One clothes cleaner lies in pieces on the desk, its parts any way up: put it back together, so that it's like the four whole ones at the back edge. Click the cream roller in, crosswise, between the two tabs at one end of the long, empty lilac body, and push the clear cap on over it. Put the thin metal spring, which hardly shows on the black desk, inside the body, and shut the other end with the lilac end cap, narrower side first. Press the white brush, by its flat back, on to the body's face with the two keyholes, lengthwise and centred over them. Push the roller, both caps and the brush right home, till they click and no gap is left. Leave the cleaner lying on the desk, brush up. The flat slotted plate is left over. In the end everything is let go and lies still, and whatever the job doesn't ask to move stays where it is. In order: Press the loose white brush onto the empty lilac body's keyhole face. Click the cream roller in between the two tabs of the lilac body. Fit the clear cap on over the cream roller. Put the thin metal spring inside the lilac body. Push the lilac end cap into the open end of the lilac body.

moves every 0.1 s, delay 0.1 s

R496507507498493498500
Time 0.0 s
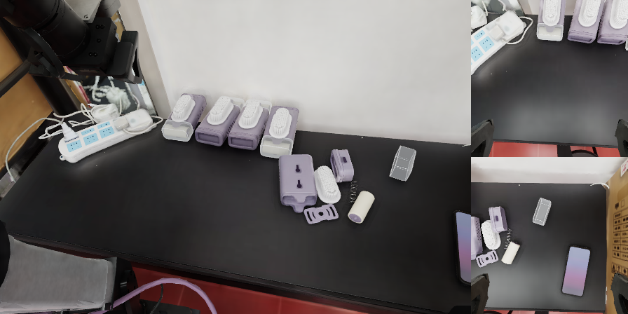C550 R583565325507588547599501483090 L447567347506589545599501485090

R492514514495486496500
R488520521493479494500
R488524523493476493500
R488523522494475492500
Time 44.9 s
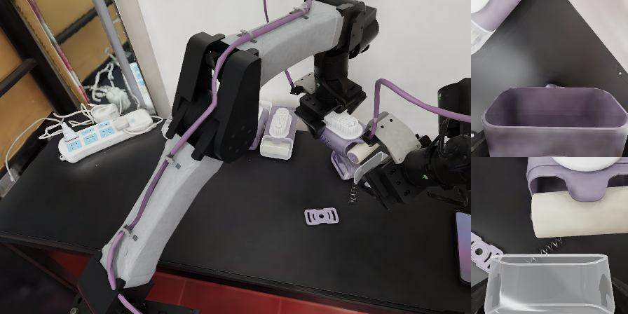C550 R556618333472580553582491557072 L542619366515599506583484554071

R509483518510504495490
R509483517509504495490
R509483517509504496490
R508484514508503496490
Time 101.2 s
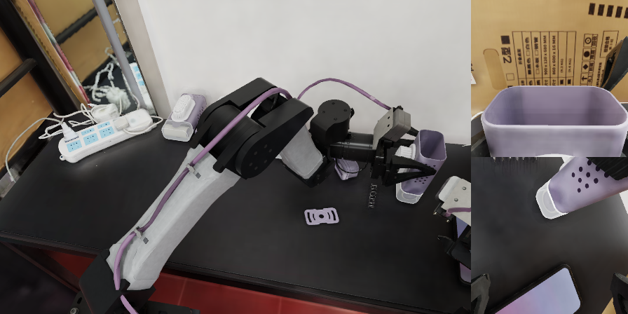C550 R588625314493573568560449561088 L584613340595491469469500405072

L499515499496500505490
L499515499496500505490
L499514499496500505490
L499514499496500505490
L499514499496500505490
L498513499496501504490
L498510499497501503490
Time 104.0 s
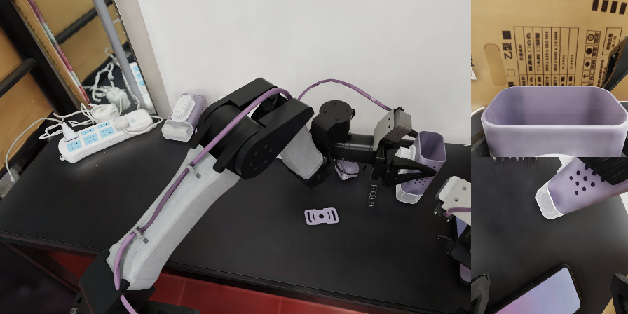C550 R588626314493573568560449561088 L584614341595493470470499405072

L499488499
L499488499
L500488499501501497490
L500489499501501497490
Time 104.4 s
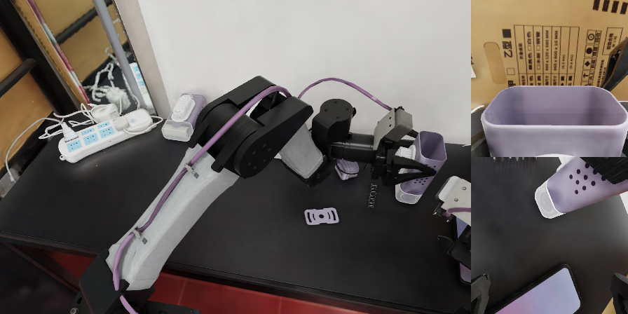C550 R588626314493573568560449561088 L584614341595494470470497405072

L500489499501501497490
L500489499502501497490
L500490499502501497490
L500491499502501497490
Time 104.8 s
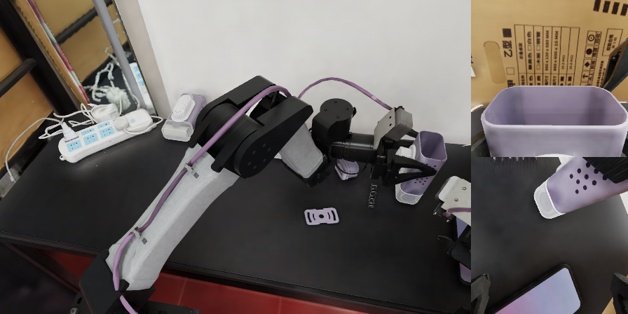C550 R588626314493573568560449561088 L584614341595494470470496405072

L500491499503500497490
L500491499503500497490
L500491500503500497490
L500492501503500497490
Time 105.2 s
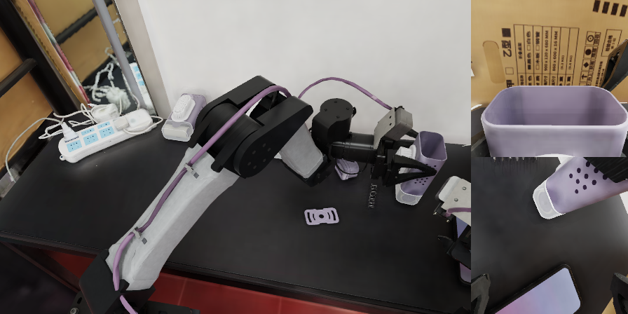C550 R588626314493573568560449561088 L584614340595494470470495405072

L500492501503500497490
L501492501503499497490
L501492501503499497490
L501492502503499497490
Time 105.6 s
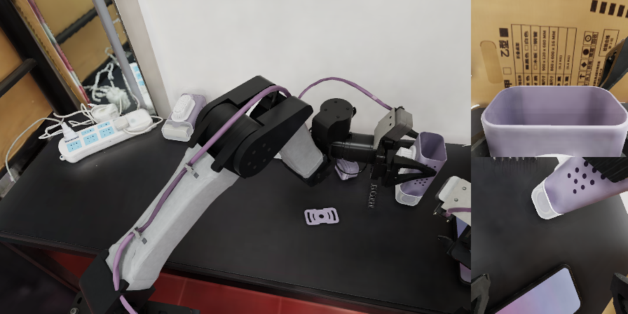C550 R588626314493573568560449561088 L584614340595494469469495405072

L501492502503499497490
L501492502503499497490
L501493502503499497490
L501493502503499497490
L501493501503499497490
L501494501502499498490
L501495501
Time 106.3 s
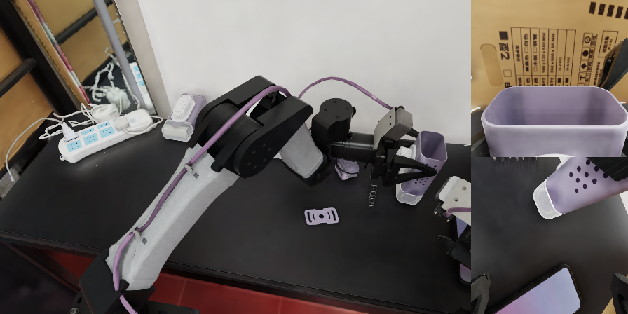C550 R588626314493573568560449561088 L584613340595493469468497405072

L501496502
L500498502
L500499502
hold
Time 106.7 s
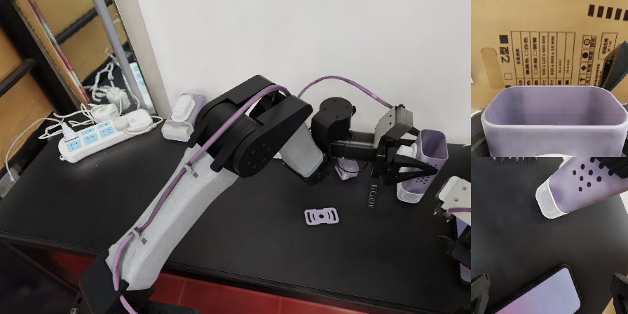C550 R588626314493573568560449561088 L584612340595492469469498405072

hold
R500500500500500500460 L493488502507496500490
R500500500500500500460 L486475503513492501490
R500500500500500500469 L474471501519489502490
R500500500500500500488 L466475501521488503490
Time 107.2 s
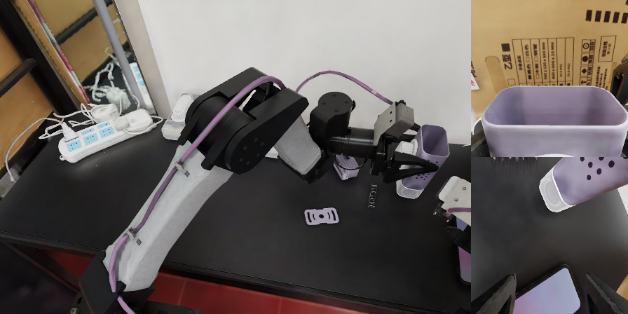C550 R588626314493573568560449561046 L582606339596494472472506404072

R500500500500500500494 L474496504515490504490
R498499502496504503500 L471513504512491506490
R497497505493508506500 L467523501512491508490
R497496505493510507500 L465524498509493508490
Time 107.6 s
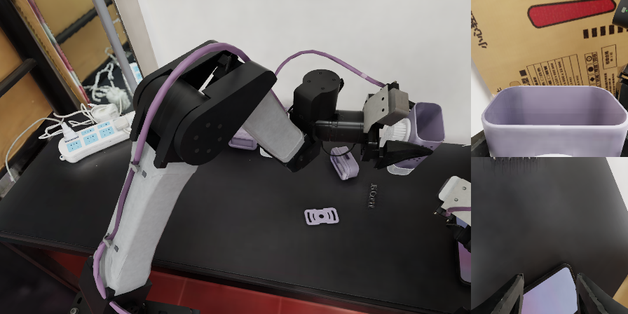C550 R587626314493574567562451561038 L573596338598497480482526405072

R499493507493513508500 L462514499512493506490
R499494507492516508500 L460510500514494505490
R498493508492516507500 L458514498513494506490
R497494508493518507500 L457518498513494506490
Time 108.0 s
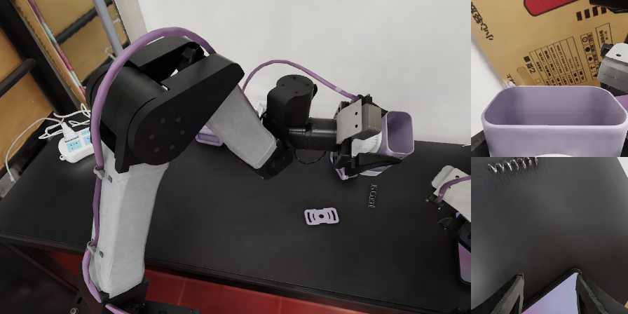C550 R585626315492579561570460559038 L561597337599503488488538408072

R497494508494520506500 L456521497512495506490
R497494508495520506500 L458523496511496506490
R497493509496521505500 L457522497511496506490
R497493510497523504500 L457520496511497506490
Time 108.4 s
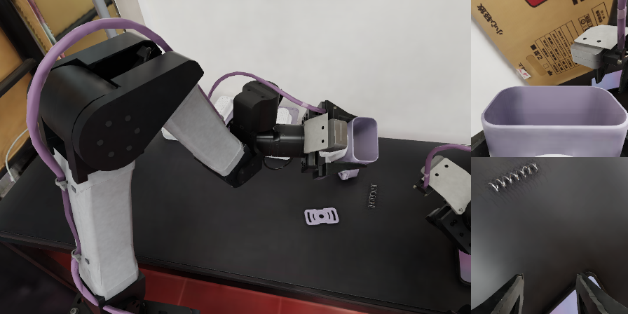C550 R580626317495583555581471550038 L545599337600508497494553415072

R497492511498522504500 L458520494510498506490
R497492511500523503500 L457521493509499506490
R497492512501524503500 L457523492509501506490
R496492513503523502500 L458524491507501506490
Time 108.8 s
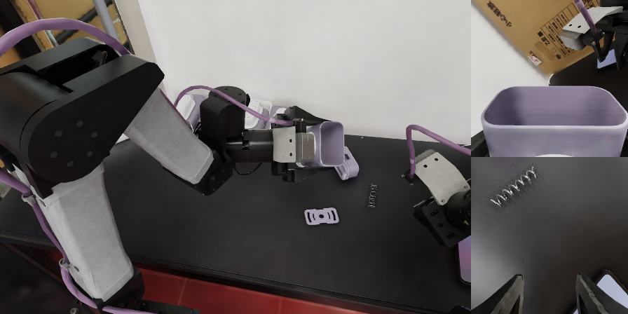C550 R576627318500585552589476539038 L534600338599511505497563423072

R496492513505524502500 L458524490507502506490
R497492514507524502500 L457524488506503506490
R496493514507523503500 L459524488506503505490
R495496513508524503500 L459524488505504505490
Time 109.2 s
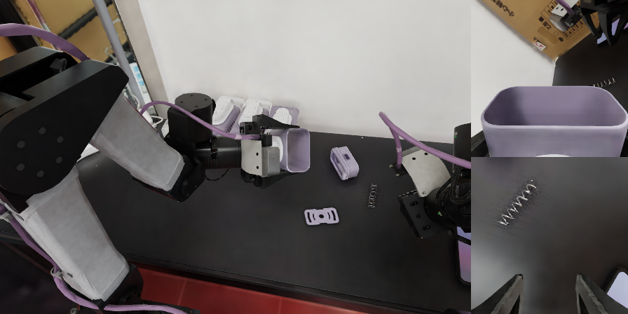C550 R571626320506586551595479524038 L520603339598514512498573432072

R494497512509524503500 L459525486504504505490
R494499511509523503500 L460524486503505504490
R500497510508518502500 L474521483500506503490
R498497512510520503500 L489518481496507502490
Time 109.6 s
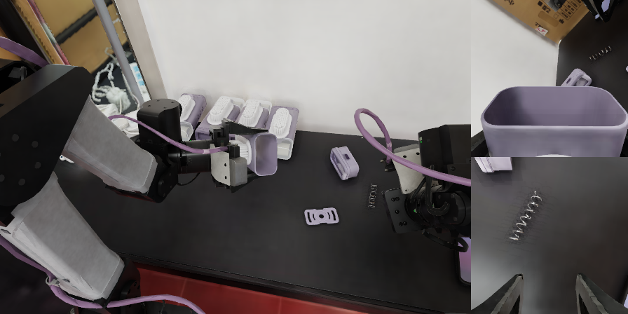C550 R567627322511584553598482507038 L506606341597516518497581441072

R493498514513522504500 L498516479493508501490
R493498512511518503500 L499514481491507500490
R495497512513519504500 L499513482491506499490
R496495514514519505500 L500512484491505499490
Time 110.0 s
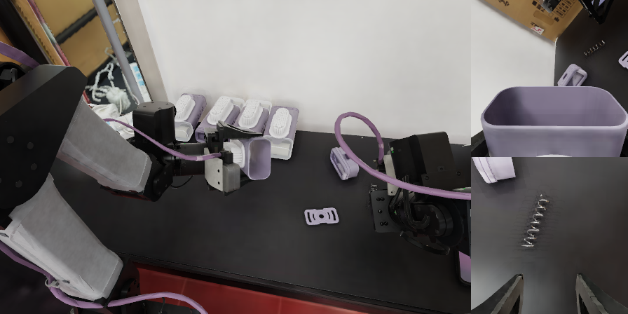C550 R563629323516582556599487491038 L505607339597518516494582443072

R493496513514518505500 L500511487491504499490
R497495512512515503500 L500509492493503500490
R499493512512514503500 L500506495495502500490
R499493512512513503500 L500503498
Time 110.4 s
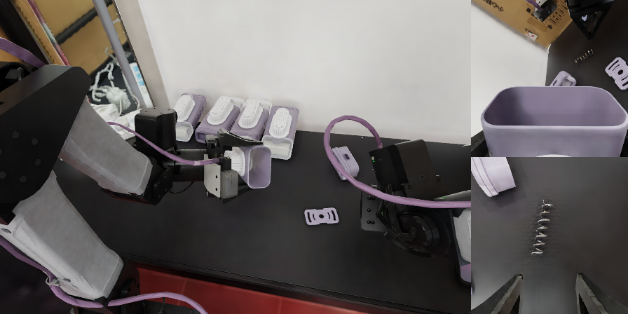C550 R560630324519579558598491480038 L505609336598518511493579439072

R497495511512512503500
R496495510512512503500
R496495510512512503500
R498493510511510503500
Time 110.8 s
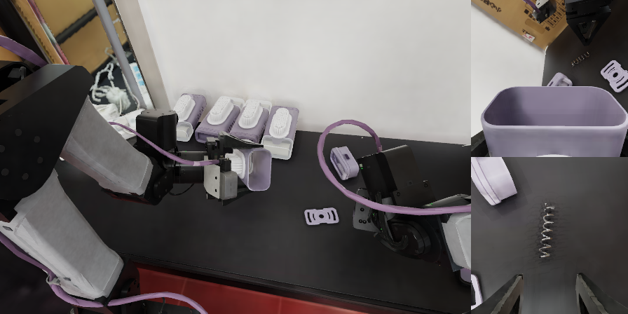C550 R558631324521576561596496472038 L505610336598518510492578437072

R501492509509508502500
R503492509508506500500
R503492508506505499500
R502493507506504499500
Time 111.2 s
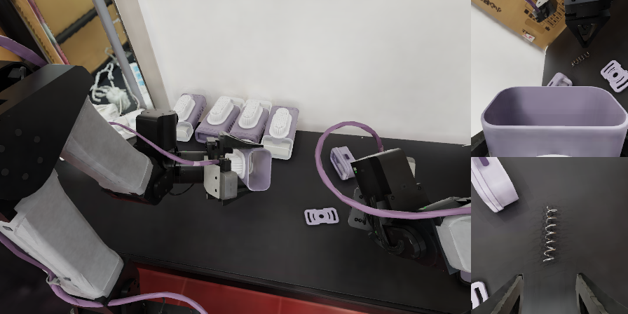C550 R557631325522574563595500467038 L505610336598518510492578437072

R502493506505503499500
R502494506504502499500
R502496504503502499500
R501498502
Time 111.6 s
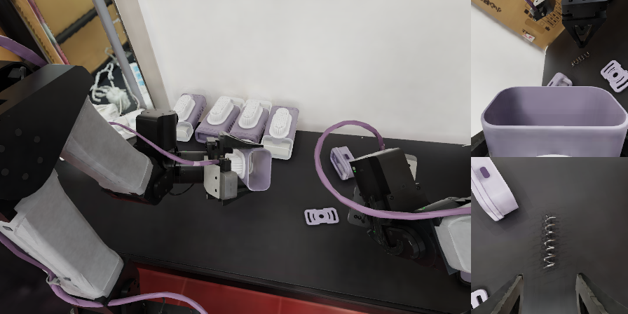C550 R558630327524572565594500465038 L505610336598518510492578437072

hold
hold
hold
hold
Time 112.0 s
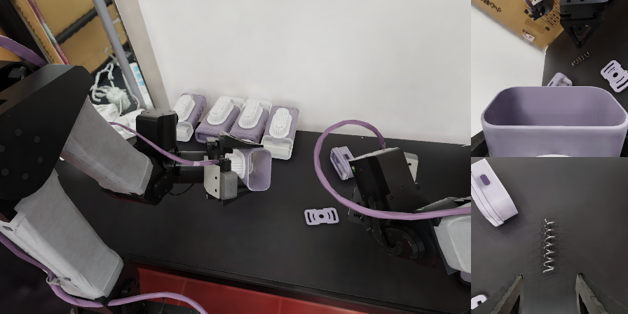C550 R558629327525571566593500464038 L505610336598518510492578437072

R502509504
R504516507
R504516508
R503512510
R500507513503498502500
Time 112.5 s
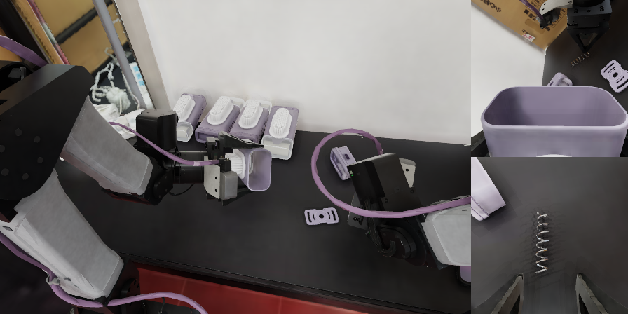C550 R559635328527572564593498463038 L505610336598518510492578437072

R499508512502497502500
R499508509501497502500
R498506508501497502500
R498506507501497501500
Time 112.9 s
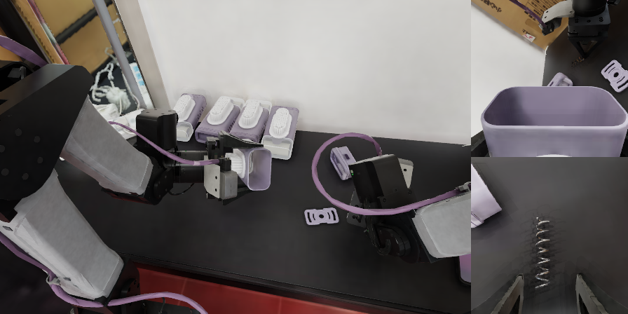C550 R560638330527571565593499462038 L505610336598518510492578438072

R498506506501497501500
R499507506501497501500
R499505505
R499503504
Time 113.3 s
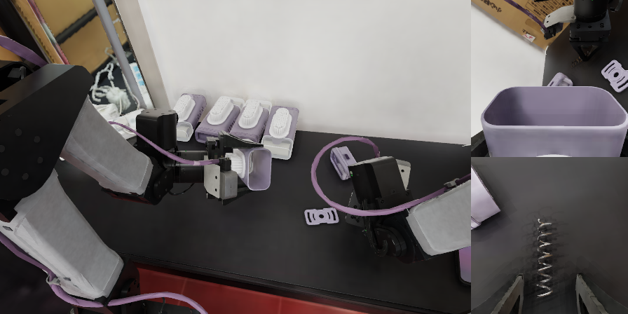C550 R560640332527571565593499462038 L505610336598518510492578438072

R498501503500497501500
R499501502
R499502500
R499502500
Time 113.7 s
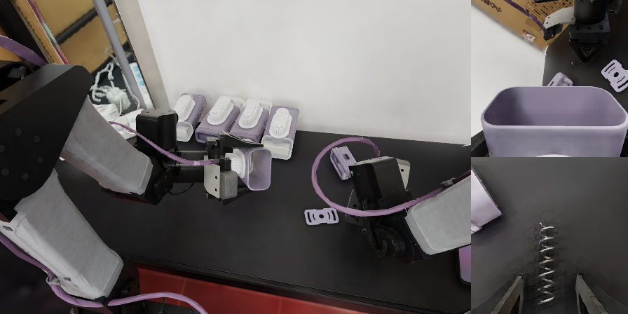C550 R560640332526570566593500463038 L505610336598518510492578438072

R498502500
R498502500
hold
hold
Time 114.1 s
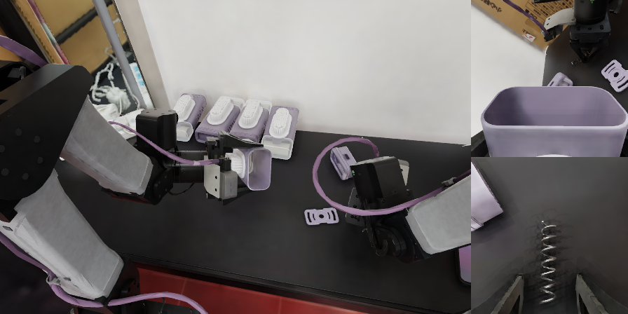C550 R560640332525571566594500465038 L505610336598518510492578438072

hold
R501499500500501500462
R501499500500501500462
R501499500500501500485
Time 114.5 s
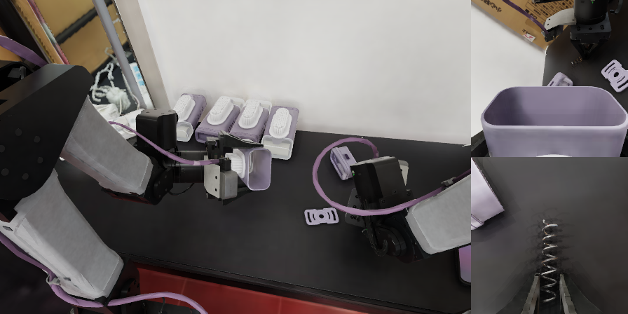C550 R560640332524571566594500465011 L505610336598518510492578438072

R501499500500501500492
R501499500500501500492
R501499500500501500492
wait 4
R495482496500498504491
R489464491499496508491
R478452486498492514491
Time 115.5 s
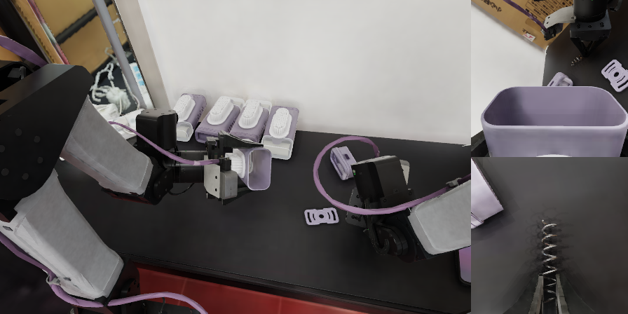C550 R560637332523571566594501465009 L505610336598518510492578438072

R469454480494489518491
R463469470487487519491
R459478463482487519491
R455480462481487519491
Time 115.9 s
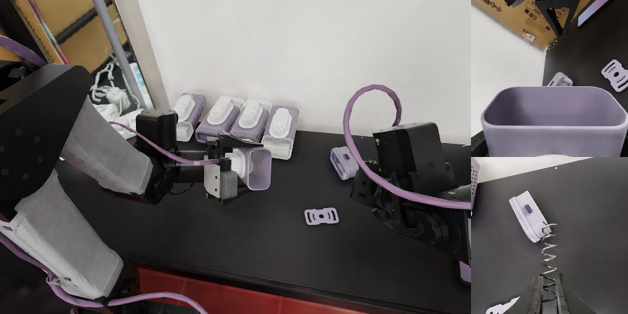C550 R552617330506570571594519473009 L505610336598518510492578438072

R453477464482487519491
R452475466483488519491
R451474467483489520491
R449473469483490520491
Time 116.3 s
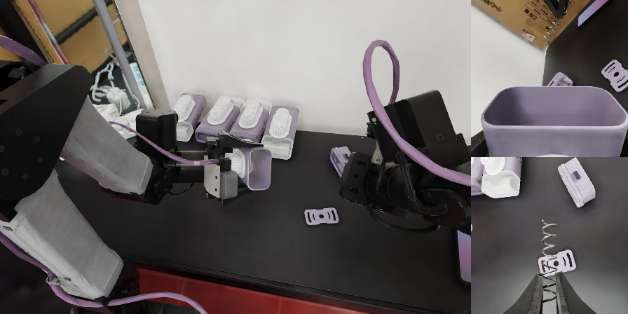C550 R539607322484578561593533482009 L505610336598518510492578438072

R447473471483490520491
R448477476483491518491
R451482481483491517491
R459487485485493514491
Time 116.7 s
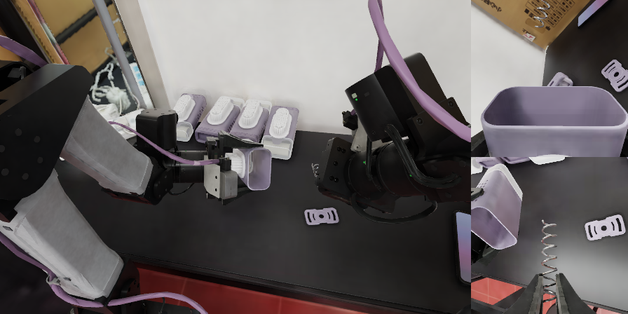C550 R524597315465581548587547485009 L505610336598518510492578438072

R463491491487493513491
R465494495488493513491
R467496498490493512491
R470495499492493511491
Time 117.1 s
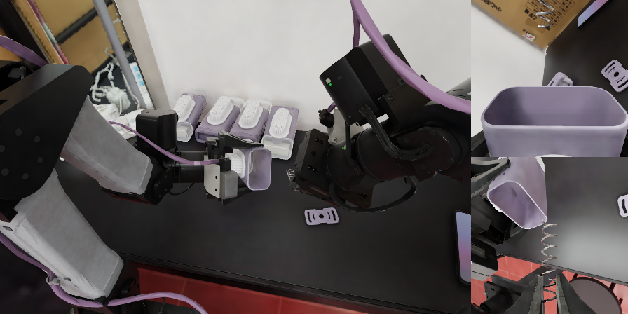C550 R515595313455582535583553482009 L505610336598518510492578438072

R475492500495494509491
R479493504498495508491
R483495506500496506491
R486498508501497505491
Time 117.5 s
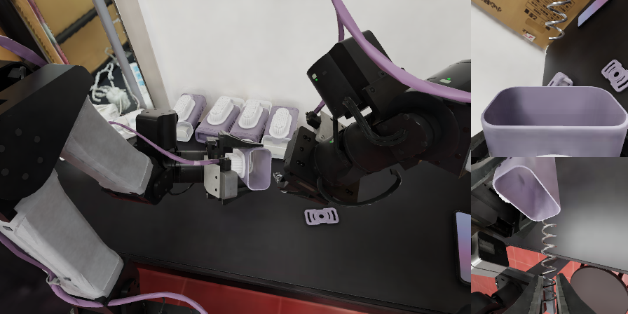C550 R511595313450582528581556480009 L505610336598518510492578438072

R487499510502498504491
R487499511502498504491
R488500511502498504491
R489498509502498504491
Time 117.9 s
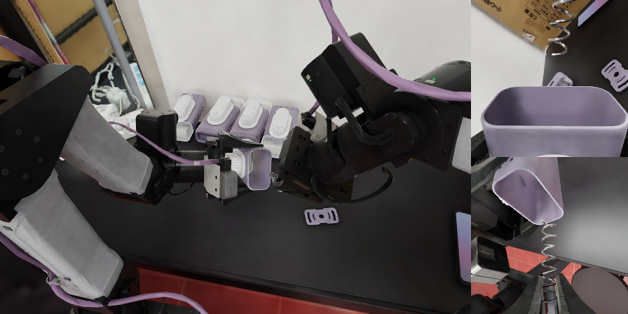C550 R509597315450582527580556480009 L505610336598518510492578438072

R490496507502497504491
R491496505502498504491
R491496505502498504491
R491496505502498504491
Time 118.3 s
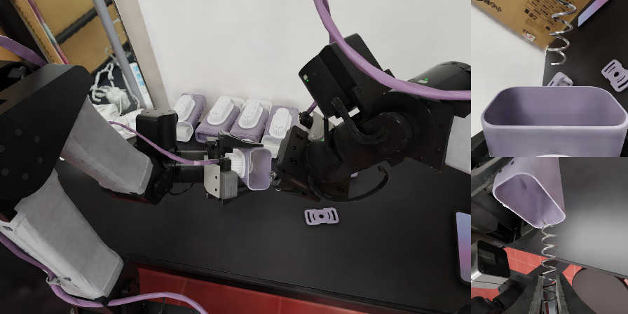C550 R509597315449582527580556480009 L505610336598518510492578438072

R492496504502497504491
R493497503501498503491
R495498502
R497498501
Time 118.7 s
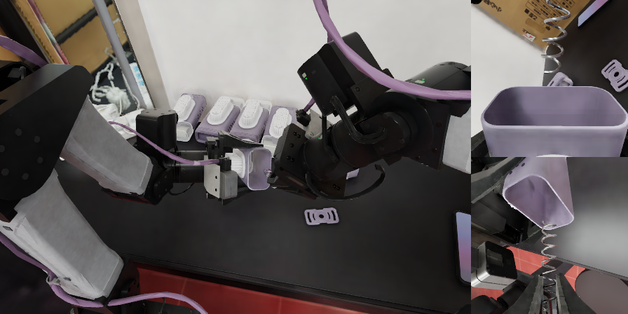C550 R507596316447580527579559481009 L505610336598518510492578438072

R498498501
hold
hold
hold
hold
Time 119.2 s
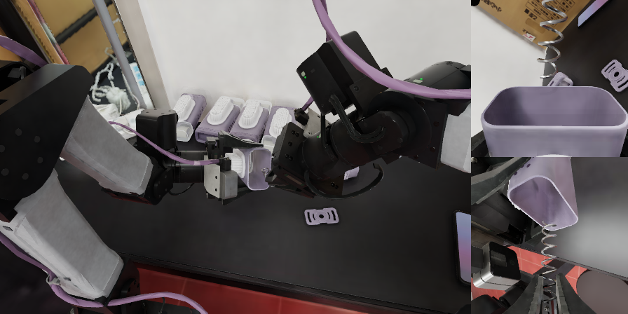C550 R507596317446580527578560482009 L505610336598518510492578438072

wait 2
R497509503502495494491
R494516506504490488491
R493523510506487483492
R495524511508487482491
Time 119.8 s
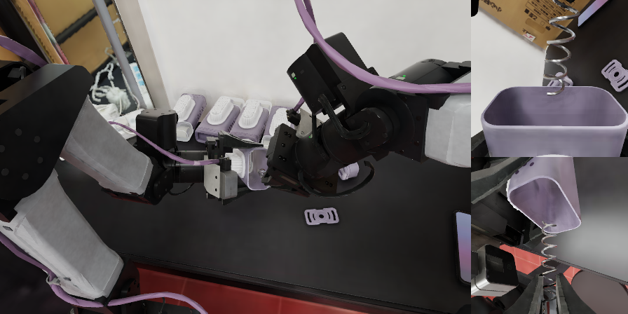C550 R505599318448582525582556487009 L505610336598518510492578438072

R499516510507491486491
R501513511507492487491
R500511511507493489491
R500512510506494489491
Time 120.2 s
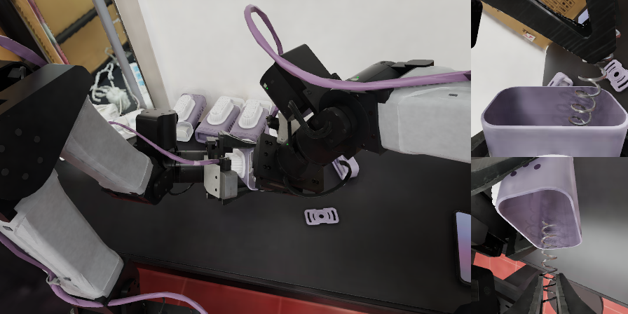C550 R503604320457587524589545499009 L505610336598518510492578438072

R501512508505495490491
R502507506504497493491
R502505507504498495491
R502505507503499496491
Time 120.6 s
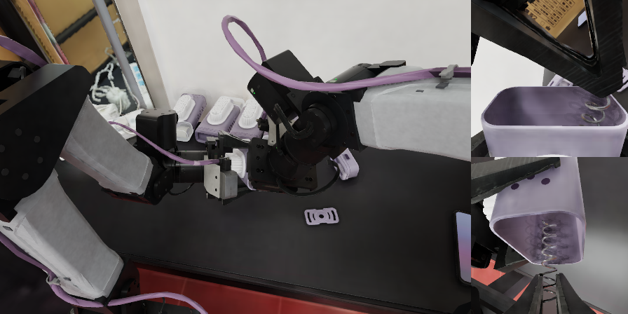C550 R502607322462589524592538505009 L505610336598518510492578438072

R501507508502499496491
R502508509502500496491
R502506508502500496491
R503504505502501497491
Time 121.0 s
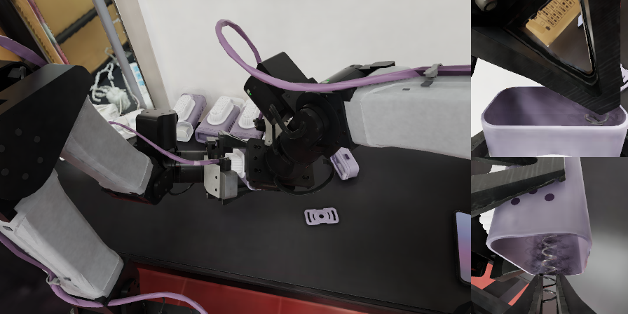C550 R501609324463590524593536507009 L505610336598518510492578438072

R503502504
R504501503
R504502502
R504502502
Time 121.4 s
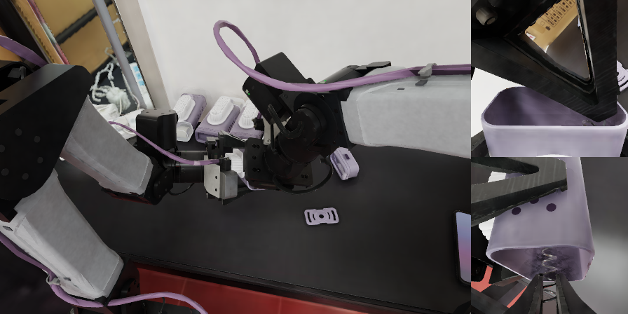C550 R501609325464590525593536507009 L505610336598518510492578438072

R504502501
R503502500
R502501500
R501501499
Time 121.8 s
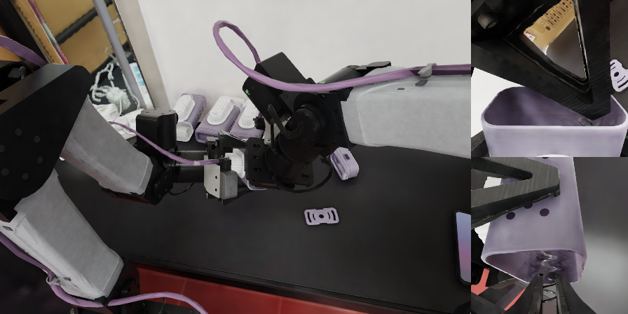C550 R502610325465590527594534507009 L505610336598518510492578438072

hold
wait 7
R501501499499500500514
R501501499499499500511
R500501499499499500508
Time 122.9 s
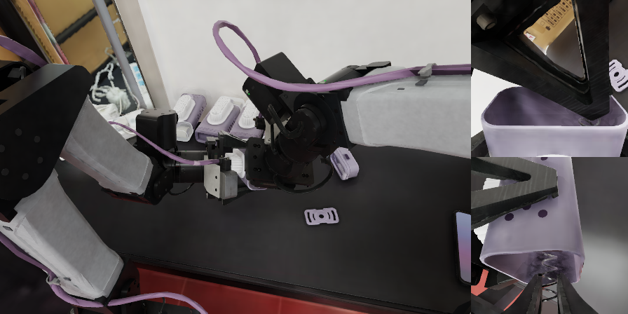C550 R502610325465590527594534507015 L505610336598518510492578438072

R500501498
R500501498
hold
hold
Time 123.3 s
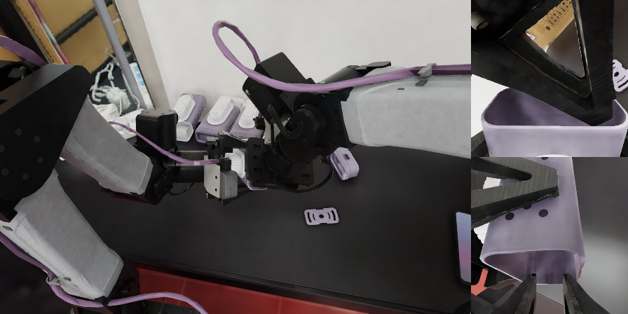C550 R502610325465590527594534507019 L505610336598518510492578438072

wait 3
R504488495
R509476490
R516474491499508498500
R521473495499515496500
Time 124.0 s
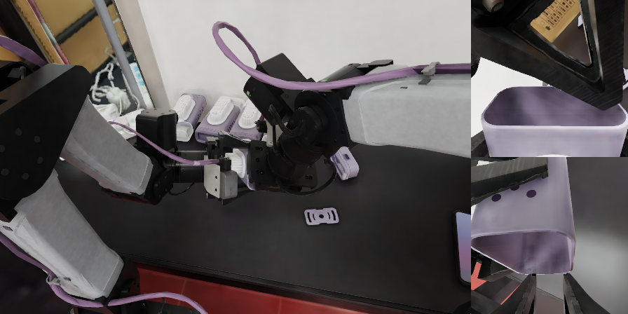C550 R504609323467591524594532507019 L505610336598518510492578438072

R526482500497521494500
R531491503496525492500
R535496507496527490500
R535498510497528490500
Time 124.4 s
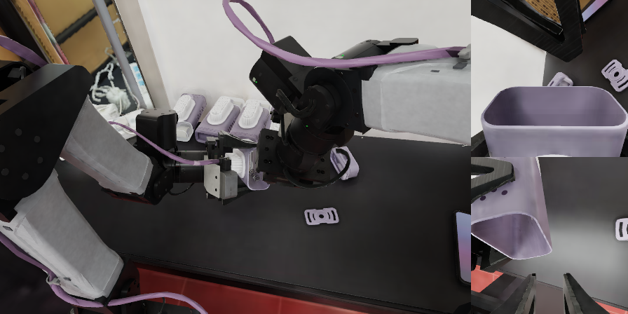C550 R509604322475594525596528491019 L505610336598518510492578438072

R535500513498528489500
R535504515498529489500
R536506517499529488500
R536506518500528488500
